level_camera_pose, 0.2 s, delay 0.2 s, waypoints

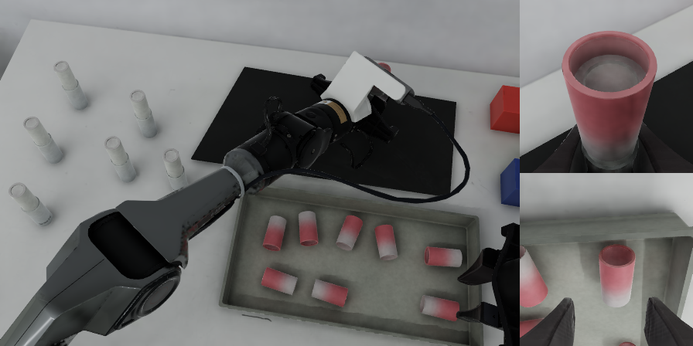R 252 611 160, -32 94 9, -23 1 -97, 38. L 176 640 477, 62 45 64, 72 0 -69, 23. Camera 681, 0 88 47, 100 0 0
R563653290468594509477501403038 L544660369562545564572500431023

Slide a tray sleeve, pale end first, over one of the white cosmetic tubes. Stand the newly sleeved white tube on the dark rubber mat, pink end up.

R563653289468595507478499403038 L544659369562545564572500431011
